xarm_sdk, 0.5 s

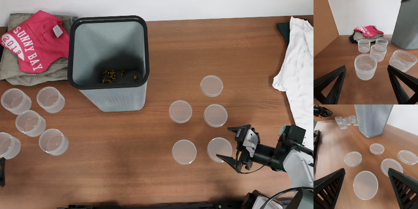R 204 -187 100, 43 79 -43, 88 -47 0, 94. L 184 554 99, 96 -17 -22, -16 -99 5, 95. Camera 26 37 922, 36 -1 -93, -4 -100 0
right.set_servo_cartesian([203.9, -187.3, 100.1, 179.9, -64.4, 61.7])
right.set_gripper_position(842)
left.set_servo_cartesian([184.1, 554.5, 98.9, 166.3, -77.2, 4.2])
left.set_gripper_position(844)

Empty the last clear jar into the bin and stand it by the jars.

right.set_servo_cartesian([204.0, -187.4, 100.0, 179.7, -64.4, 61.9])
right.set_gripper_position(850)
left.set_servo_cartesian([183.6, 555.5, 107.9, 173.9, -77.0, -3.2])
left.set_gripper_position(850)
